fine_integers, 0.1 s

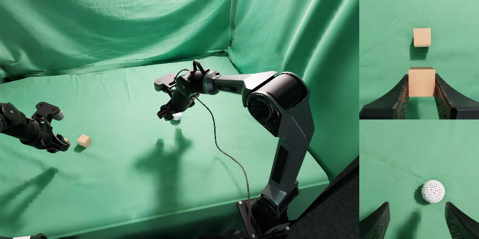R 374 -109 77, 36 16 -92, 44 -90 2, 68. L 302 267 88, 31 -24 -92, -59 -81 1, 29. Camera -160 -19 664, 64 -13 -76, -21 -98 0
37437,-10911,7718,-29263,-6929,-6077,6827,30248,26662,8791,28096,-9163,5649,2858

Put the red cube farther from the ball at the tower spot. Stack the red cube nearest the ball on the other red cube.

37721,-12200,8301,-29171,-6474,-6331,6920,30255,26661,8812,28097,-9162,5649,1846
